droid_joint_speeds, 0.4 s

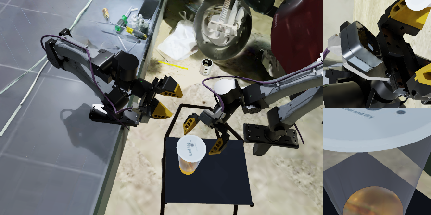R joints 95 69 28 14 -46 -18, -148 -5 317, -77 55 -32, 59 81 -4, 92. L joints -120 17 26 -20 -12 79, -84 91 413, -30 -94 -19, -8 22 -97, 93. Camera -557 106 1116, 55 2 -84, 12 -99 5

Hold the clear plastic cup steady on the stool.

[-0.40, 0.06, -0.10, 0.23, -0.59, -0.05, 0.00, -0.28, 0.06, -0.14, 0.28, -0.04, 0.15, 0.00]
